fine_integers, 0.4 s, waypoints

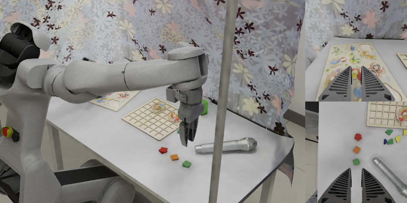R 407 -297 122, 0 0 -100, 100 7 0, 31. L 531 283 48, 82 5 -57, 6 -100 0, 28. Camera -683 -1147 1235, 60 57 -57, 69 -73 0
40690,-29689,12160,-21470,-22922,-34,3082,53120,28330,4767,-27600,-754,-14399,2797

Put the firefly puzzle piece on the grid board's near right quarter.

40691,-29692,12161,-21473,-22927,-41,3068,54501,28691,3314,-27562,-856,-14373,3020
